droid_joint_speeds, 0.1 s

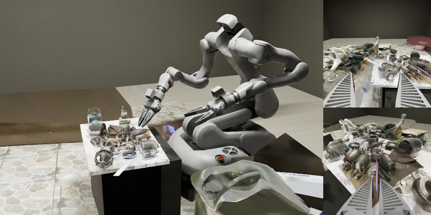R joints -62 -25 -8 -136 15 -65 17, 505 -79 47, 64 45 -62, 57 -82 -1, 16. L joints 128 -3 -9 -164 -5 16 -5, 344 263 188, 94 1 -34, 0 -100 -3, 119. Camera 1020 1686 823, -32 -88 -34, -94 34 0

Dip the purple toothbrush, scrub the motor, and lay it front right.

[0.10, 0.05, -0.19, 0.35, -0.08, 0.27, -0.05, 0.86, 0.00, 0.00, 0.00, 0.00, 0.00, 0.00, 0.00, 0.01]
